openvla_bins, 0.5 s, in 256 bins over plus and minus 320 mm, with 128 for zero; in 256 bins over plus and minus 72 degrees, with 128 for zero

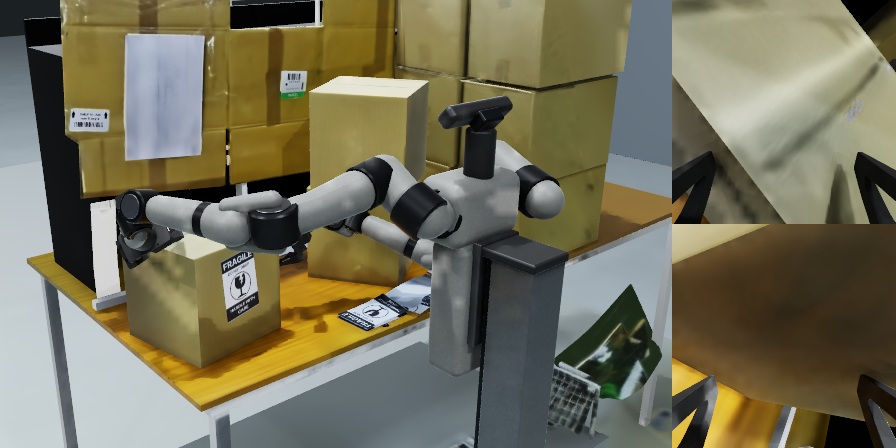R -177 65 1910, -81 55 -21, -50 -83 -23, 89. L -376 44 1717, 21 18 96, 86 -50 -9, 89. Camera 885, 0 -94 -34

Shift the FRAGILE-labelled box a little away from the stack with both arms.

126 129 126 128 128 127 252 130 127 128 127 127 129 253
